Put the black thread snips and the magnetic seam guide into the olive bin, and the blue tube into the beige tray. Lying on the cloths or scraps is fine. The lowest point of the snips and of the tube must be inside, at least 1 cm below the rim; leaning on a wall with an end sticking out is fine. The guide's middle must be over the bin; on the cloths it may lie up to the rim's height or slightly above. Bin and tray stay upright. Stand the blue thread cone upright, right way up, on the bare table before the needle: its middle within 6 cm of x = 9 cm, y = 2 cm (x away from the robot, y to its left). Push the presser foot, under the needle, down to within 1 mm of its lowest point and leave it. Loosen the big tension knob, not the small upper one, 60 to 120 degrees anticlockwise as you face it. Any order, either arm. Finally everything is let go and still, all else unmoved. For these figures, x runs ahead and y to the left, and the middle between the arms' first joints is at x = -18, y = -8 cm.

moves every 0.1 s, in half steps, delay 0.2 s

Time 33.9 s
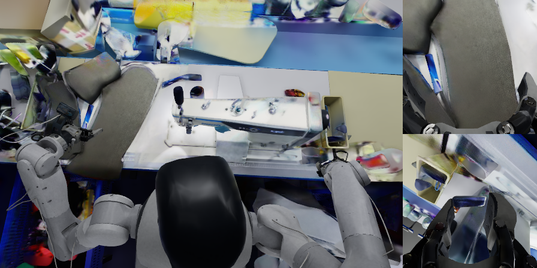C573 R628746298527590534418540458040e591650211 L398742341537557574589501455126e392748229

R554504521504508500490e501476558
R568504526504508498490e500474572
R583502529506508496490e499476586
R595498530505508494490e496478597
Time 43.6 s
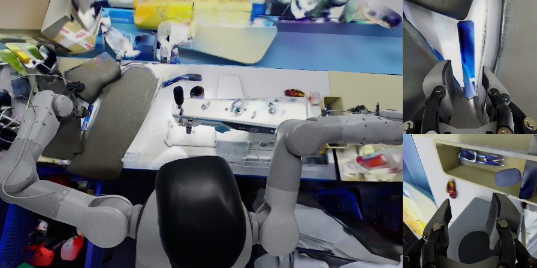C573 R654746346502588548495548412048e576683305 L374780361506597524599499483035e376687273

L500510498
L500512496
L500510498
L498512498
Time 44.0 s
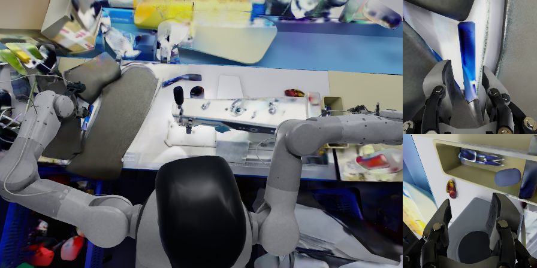C573 R654746346502588548495548412048e576683305 L374782362505597524599499483035e377688274

L500512498
L500514496
L500510498e505490508
L500510498e507488509
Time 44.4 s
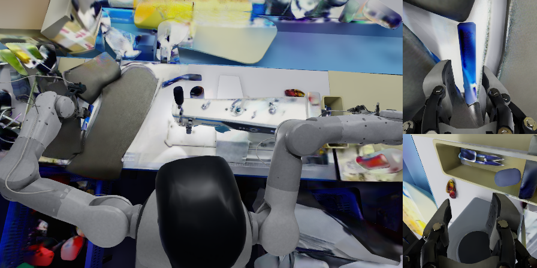C573 R654746346502588548495548412048e576683305 L374784362505597524599499483035e377688275

L496510498
L498512496
L500510496
L500512496
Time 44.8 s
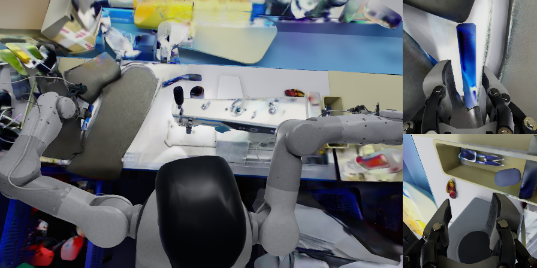C573 R654746346502588548495548412048e576683305 L374786362505597524599499483035e378687277

L500512498
L498514498
L500510498
L500500500
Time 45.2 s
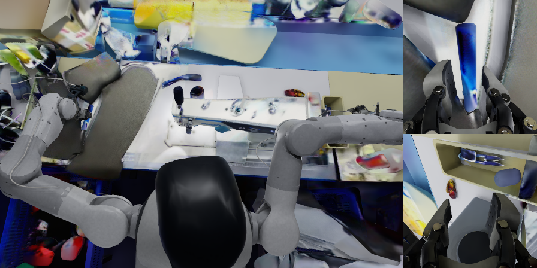C573 R654746346502588548495548412048e576683305 L374787362505597524599499483035e378687277

L500500500
hold
hold
L500502498502500500465
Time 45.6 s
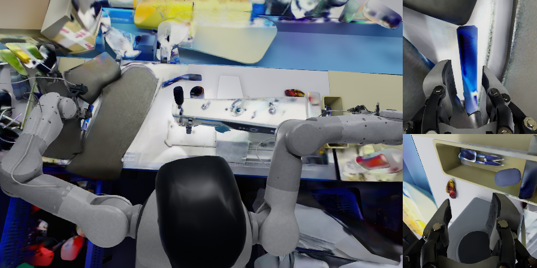C573 R654746346502588548495548412048e576683305 L374787362505597524599499483035e378687278

L500502498502500500465
L502500498500500500479
L502500498500500500480
L500500500500500500480
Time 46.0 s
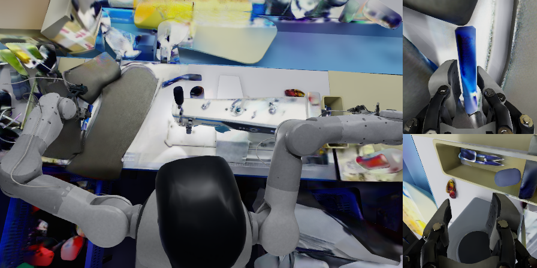C573 R654746346502588548495548412048e576683305 L374787362505597525599499483021e378687277

L500502500500500500480
L523482506484504503490
L547460514468508505490
L528428522484504505490
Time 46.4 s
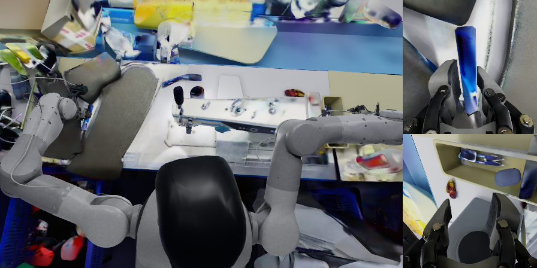C573 R654746346502588548495548412048e576683305 L377786361505599515598498482021e380685280

L490410519
L444418507512490503490
L418430507518486504490
L404438500518484504490
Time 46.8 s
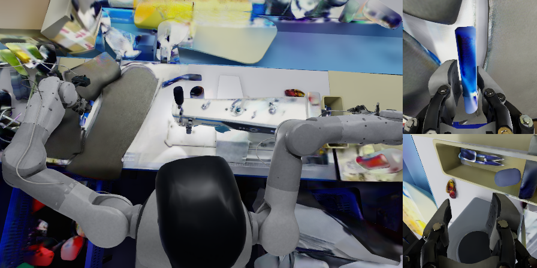C573 R654746346502588548495548412048e576683305 L375772364502599514598501483021e381682281

L404436502516484505490
L404436502518484504490
L402436502518484504490
L402436500518484504490
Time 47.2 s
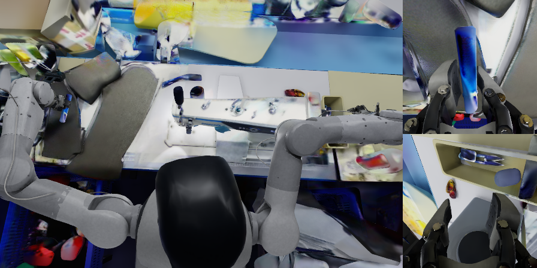C573 R654746346502588548495548412048e576683305 L356759364496597526600506494021e377682273

L402436502518484504490
L404436502518484504490
L402434502519484506490
L440458501512490503490
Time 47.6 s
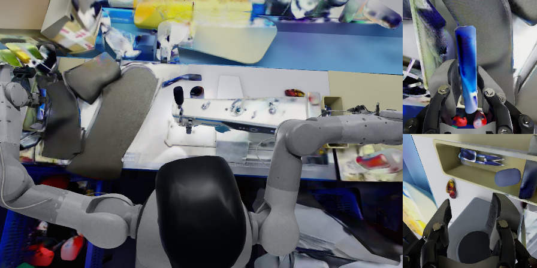C573 R654746346502588548495548412048e576683305 L336747363489593536599509506021e376683269

L480484502504496502490
L500496504
L500496502
hold
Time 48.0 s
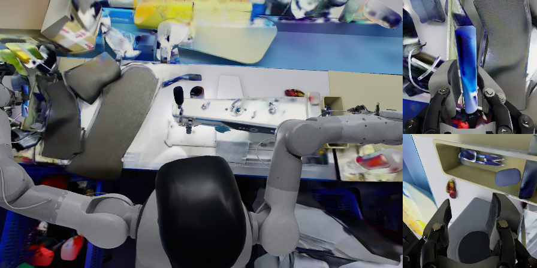C573 R654746346502588548495548412048e576683305 L328742363486591540599511510021e376683269

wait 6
L494530503
L486558503
L486554495
L485556493
L484564499
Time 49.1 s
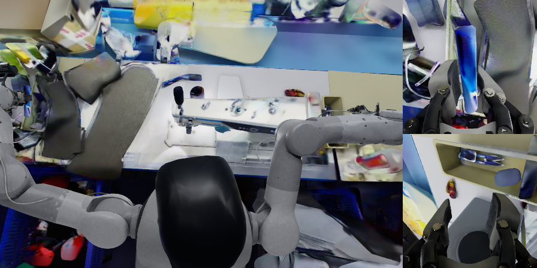C573 R654746346502588548495548412048e576683305 L326750364486590541599510510021e376684271

L485556493
L483556491
L484564499498500498490
L485554493
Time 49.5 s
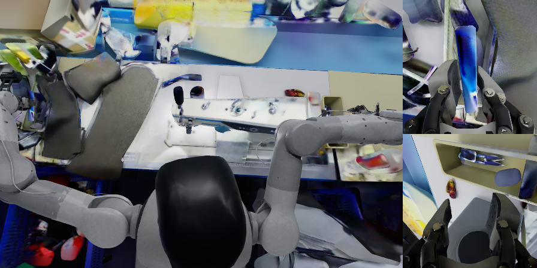C573 R654746346502588548495548412048e576683305 L324759365487590542599510510021e377687274

L487556491
L496564498
L502558496
L500528496498500500514
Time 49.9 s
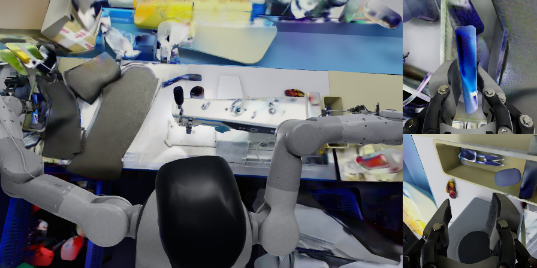C573 R654746346502588548495548412048e576683305 L323771365487590541599509510021e378690278

L498506500500498500512
L498500500500498500510e504492506
Le504492506
L498500496
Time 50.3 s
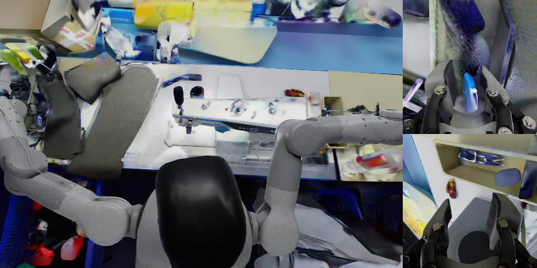C573 R654746346502588548495548412048e576683305 L323775364488591540599508511032e379692280

hold
hold
L508460497
L514420495
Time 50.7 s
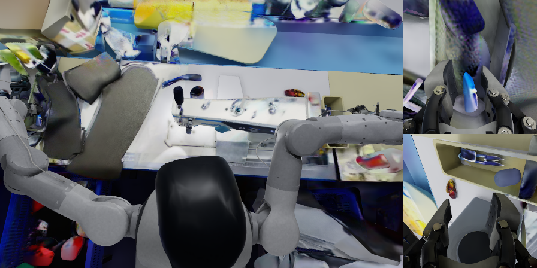C573 R654746346502588548495548412048e576683305 L322775364487591540599509511032e378690278

L549408490504500500516
L582420477504502500516
L571456490505504494510
L535478511507504493500
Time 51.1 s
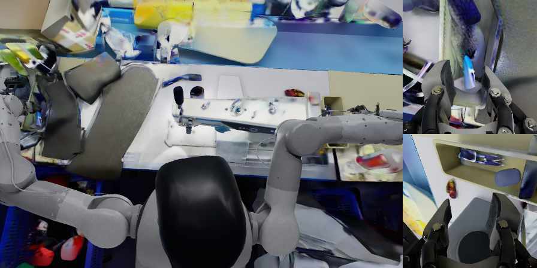C573 R654746346502588548495548412048e576683305 L329760358484592537598513512046e375686270

L504498502
hold
hold
hold
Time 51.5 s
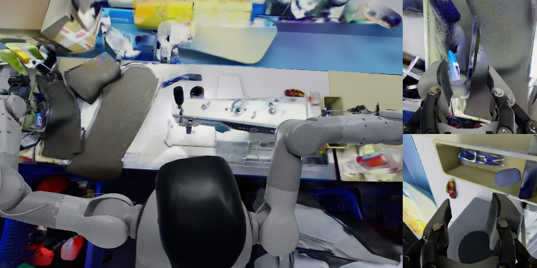C573 R654746346502588548495548412048e576683305 L333758360487591540599510511047e373686263

hold
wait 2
L504504504502502502500e500502498
L513512509504508506500e497506490
L529526516509518509500e494514482
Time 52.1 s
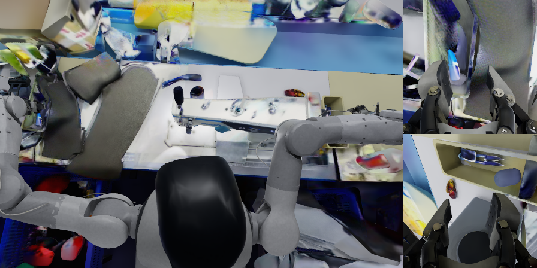C573 R654746346502588548495548412048e576683305 L334758360487590541599510510047e373687262

L556536525515528511500e492522475
L587540533521536510500e489530469
L626534541527546508500e491536467
L667524546535554505500e491542469
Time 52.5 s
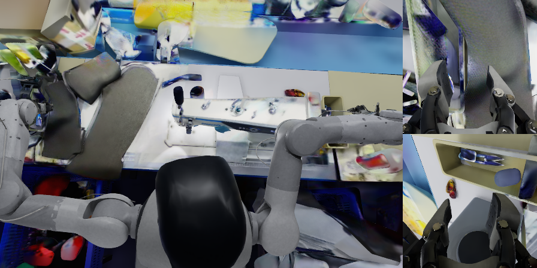C573 R654746346502588548495548412048e576683305 L343764366488584553598518493047e371691258

L704508543540560501500e493546470
L733488528544562494500e496548474
L754462512545564490500e498556478
L763438496549564486500e501554484
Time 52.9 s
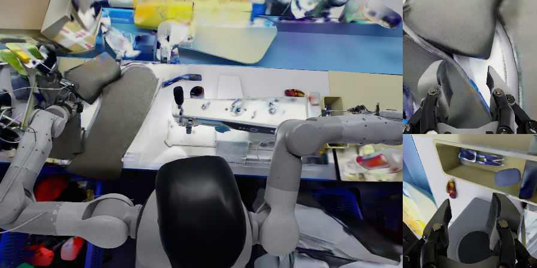C573 R654746346502588548495548412048e576683305 L382765375512565575588528461047e370700252

L741422473547558484500e503546488
L699424459539548485500e503538492
L649434457529536487500e504530496
L588458470517522490500e502518498
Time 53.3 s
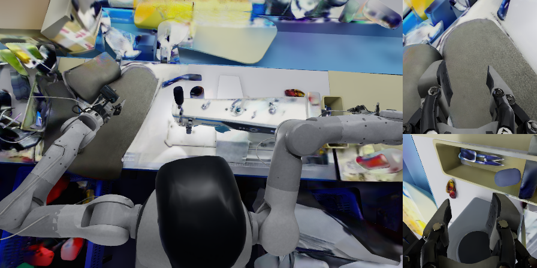C573 R654746346502588548495548412048e576683305 L431750371550536579569538439047e370708249

L533482489508508495500e502506500
L506498497
hold
hold
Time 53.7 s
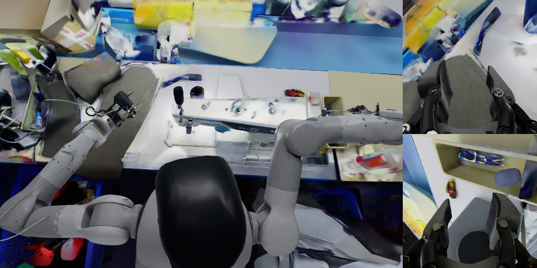C573 R654746346502588548495548412048e576683305 L442745368559528576565540435047e371711249

hold
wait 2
L505508494498500496500e502508498
L526536474493500485500e505530488
L558566447487498467500e514560473
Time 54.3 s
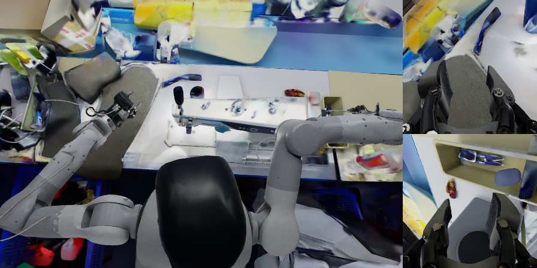C573 R654746346502588548495548412048e576683305 L443746367559527576566538435047e372716247

L587588418480498454500e524586458
L614582398475496442500e539600444
L629560389474492432500e552604433
L637528388474490428500e566600426
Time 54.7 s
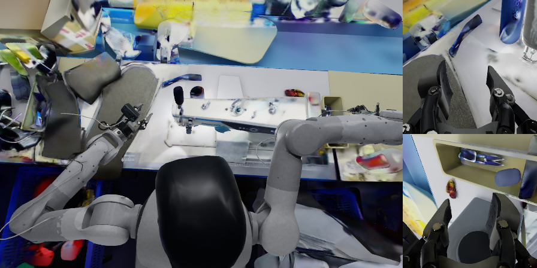C573 R654746346502588548495548412048e576683305 L457759354563517575575510435047e377727240

L628496397476488430500e576588425
L611468414480486435500e580572429
L587456434483486443500e575556437
L560456455486490455500e562538451
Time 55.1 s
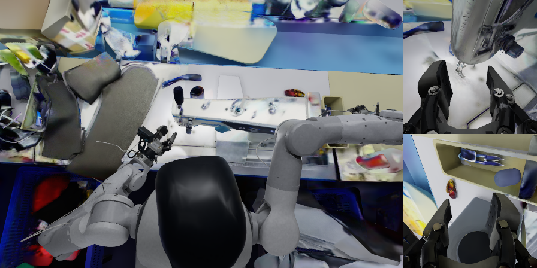C573 R654746346502588548495548412048e576683305 L481760334559498580575464444047e389744227

L534470473492494473500e540520471
L513488489497496488500e515508489
L504498496
hold
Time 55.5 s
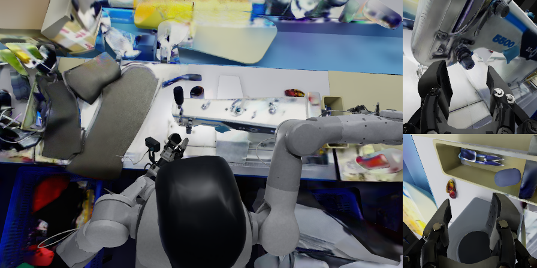C573 R654746346502588548495548412048e576683305 L489754328553490584568445451047e399751220

hold
hold
L509506507493500507500
L513510515485496511500
L513502517485496511500
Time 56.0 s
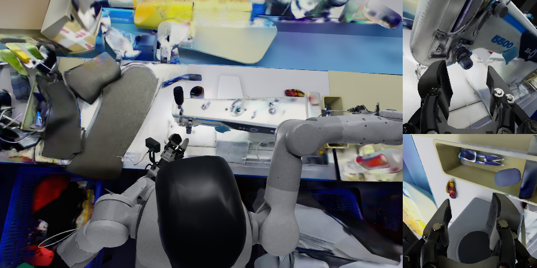C573 R654746346502588548495548412048e576683305 L490755329553494584569445453047e400752220

L513500515487498509500
L511498513491498507500
L508496505
L506498503496500502500
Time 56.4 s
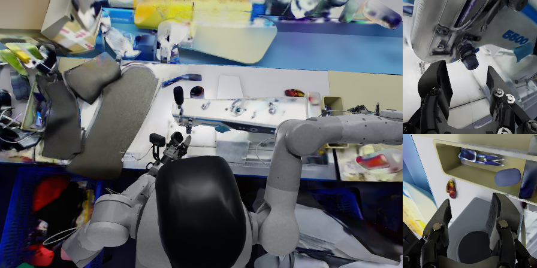C573 R654746346502588548495548412048e576683305 L492756332551507586575446460048e402755223

L506504505494498504500
L507502509494498504500
L509502507492500505500
L507500507492498505500
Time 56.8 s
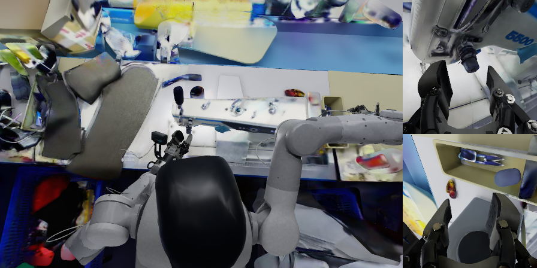C573 R654746346502588548495548412048e576683305 L493758333549513586577447464048e404757225

L506496503498500502460
L504496502500502500460
L502500500500500500465
L498502502500498502478
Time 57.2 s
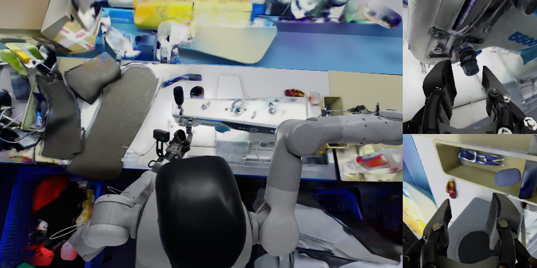C573 R654746346502588548495548412048e576683305 L494757333549515586577447465023e405758227

L498502502500500502478
L498502502500500500478
L498502502495498486490
L498502502490498473490
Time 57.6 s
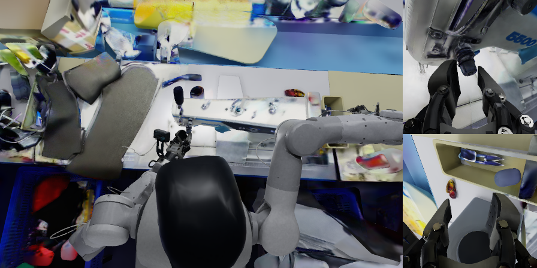C573 R654746346502588548495548412048e576683305 L494757333549515586578448465023e405758226

L498502502489498467490
L498502502489498467490
L498502502489498467490
L496502502489498467490
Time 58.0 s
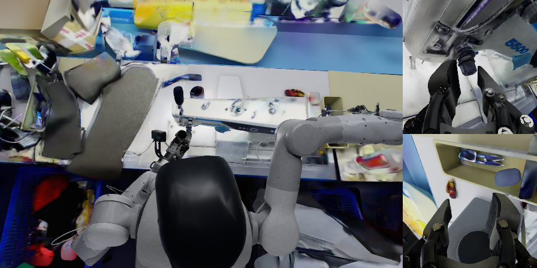C573 R654746346502588548495548412048e576683305 L494757333551510585564429470022e408758222

L496502502489498467490
L496502502489498467490
L496502502487500467490
L496502502487500467490
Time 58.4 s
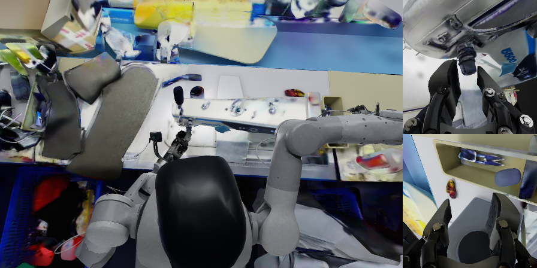C573 R654746346502588548495548412048e576683305 L495757333553504585543413477022e412758217

L496502504489500467490
L496502504489500467490
L496502504487500467490
L496500504487500467490
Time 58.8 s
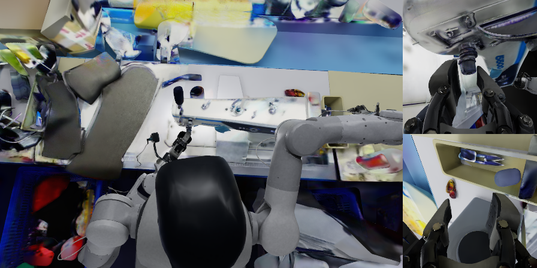C573 R654746346502588548495548412048e576683305 L495758333555498584519403485021e416758214

L496500504487500467490
L496502502487500467490
L496500502489500467490
L496502504489502467490
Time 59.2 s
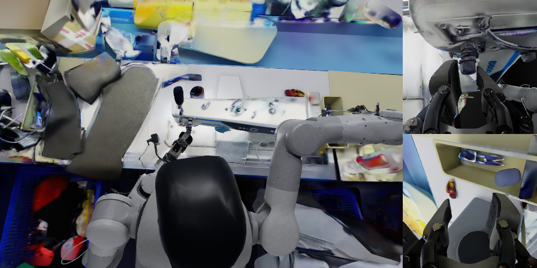C573 R654746346502588548495548412048e576683305 L495757333554492584494400495020e419759212

L496502504487502465490
L498502504487502465490
L498500504487502467490
L498502504489504467490
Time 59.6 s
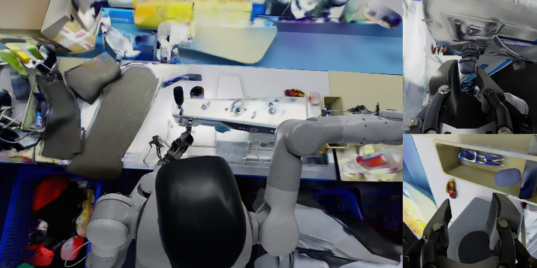C573 R654746346502588548495548412048e576683305 L496757333553486583468405504020e422759211

L498502502494502480490
L498502502
L498502504
L498502504
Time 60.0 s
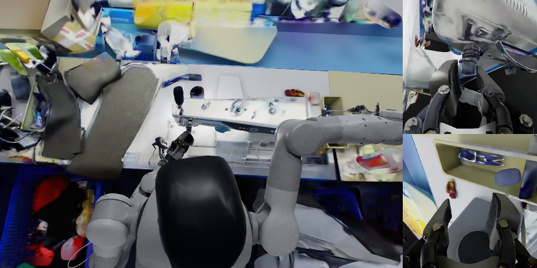C573 R654746346502588548495548412048e576683305 L496757332553482583455411509020e424759210

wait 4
L498502502500500500521
L498502502500500500521
L498500502500500500517
hold
hold
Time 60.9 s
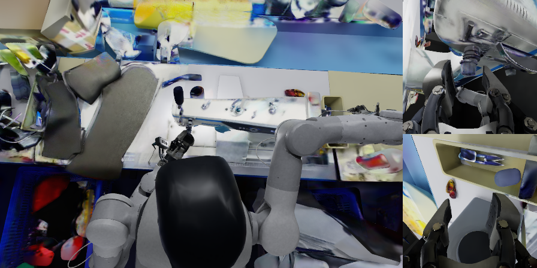C573 R654746346502588548495548412048e576683305 L496758333552482583455411509039e424759210

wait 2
L482508496493500513500
L465516491486500525500
L457524490486500529500
L461528491486500529500
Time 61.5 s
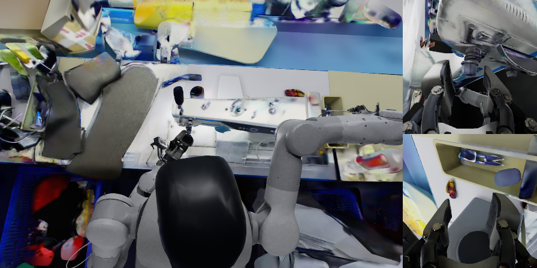C573 R654746346502588548495548412048e576683305 L491760332554493584465408515039e420757209

L468538499486500529487
L476540504486500529487
L485544509486500529480
L491540515486500527486
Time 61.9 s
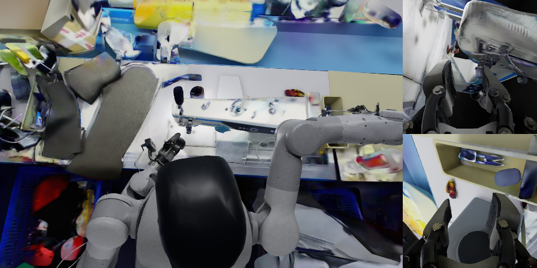C573 R654746346502588548495548412048e576683305 L486768331554512583483405525028e415755209

L498540522486500527484
L504536526488500529490
L508530527488502525490
L512522525490502519500
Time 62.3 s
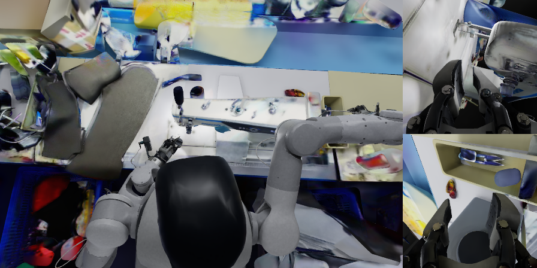C573 R654746346502588548495548412048e576683305 L484777335549532581503406535005e414758215

L510516523493500517500
L507508513497500510500
L507504511497500508500
L505508512495500508500
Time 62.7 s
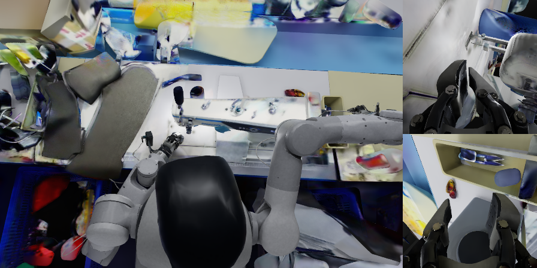C573 R654746346502588548495548412048e576683305 L485781339544543579515410541000e416763223

L507504513497502508500
L505504512497500508500
L505504510497500506500
L505504510496500504500
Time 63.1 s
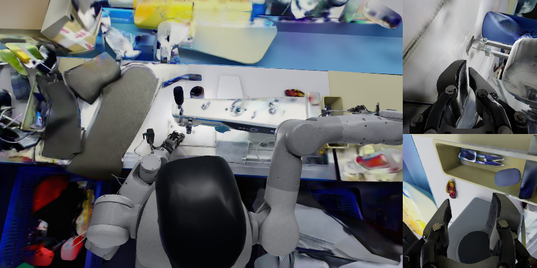C573 R654746346502588548495548412048e576683305 L485782342542548577520412543000e417764227

L505504510497500506500
L505504508499500506500
L504502504e491500515
Le489498509
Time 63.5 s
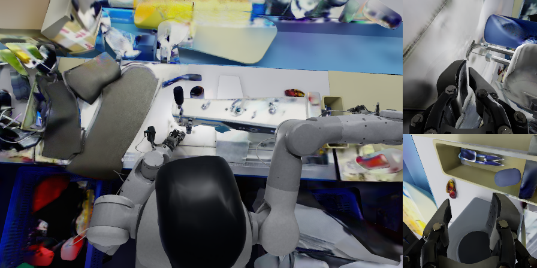C573 R654746346502588548495548412048e576683305 L486783343540551576523414545000e418766231

hold
hold
hold
L502502502
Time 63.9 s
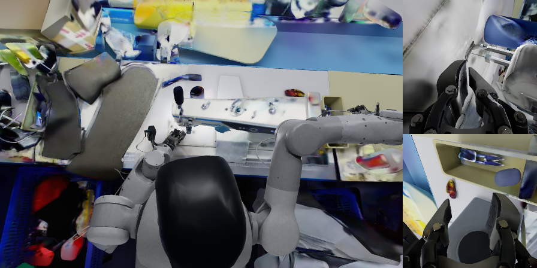C573 R654746346502588548495548412048e576683305 L486783343540551576524414545000e418766232

L503502506
L505500508
L507500507
L504500506
L503500506e491500515
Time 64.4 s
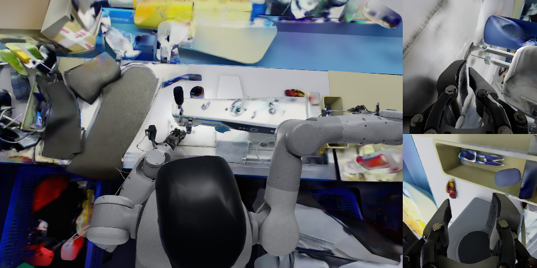C573 R654746346502588548495548412048e576683305 L487783345540551576524414545000e418766233

L505500508e491500517
L505502508
L504504504
L502508502
